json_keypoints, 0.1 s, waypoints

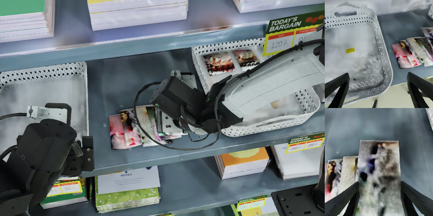R 269 -31 45, 66 14 -74, 2 -99 -17, 64. L 186 213 124, 79 -16 -59, -20 -98 0, 92. Camera -205 86 695, 60 -12 -79, -19 -98 0
{"right": {"points": [189.2, -47.4, 133.7, 268.0, 10.5, 52.4, 269.5, -72.5, 38.3]}, "left": {"points": [90.7, 232.3, 194.3, 174.5, 157.9, 123.5, 197.2, 267.9, 123.9]}}

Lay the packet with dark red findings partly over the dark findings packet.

{"right": {"points": [187.1, -57.1, 117.9, 263.7, -5.2, 31.2, 265.3, -86.9, 22.6]}, "left": {"points": [90.0, 231.4, 193.3, 174.2, 157.4, 122.7, 196.6, 267.6, 123.3]}}
